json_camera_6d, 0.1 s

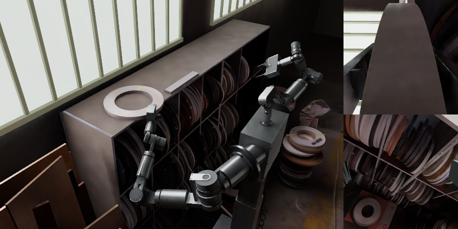R 642 -315 2240, -67 23 70, 25 -82 51, 96. L -111 -37 1957, 10 -56 82, 0 82 57, 39. Base. Camera 1587, 0 -83 -56
{"right": {"position": [0.642, -0.315, 2.240], "rotation": [-0.695, -0.523, -0.492, 0.254, -0.820, 0.513], "gripper": 0.096}, "left": {"position": [-0.111, -0.037, 1.957], "rotation": [0.995, 0.057, -0.086, 0.002, 0.824, 0.566], "gripper": 0.039}, "base": [0.000, 0.000, 0.000]}

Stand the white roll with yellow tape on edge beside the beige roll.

{"right": {"position": [0.642, -0.315, 2.240], "rotation": [-0.696, -0.524, -0.492, 0.254, -0.820, 0.513], "gripper": 0.096}, "left": {"position": [-0.112, -0.037, 1.958], "rotation": [0.995, 0.057, -0.086, 0.002, 0.824, 0.566], "gripper": 0.039}, "base": [0.000, 0.000, 0.000]}
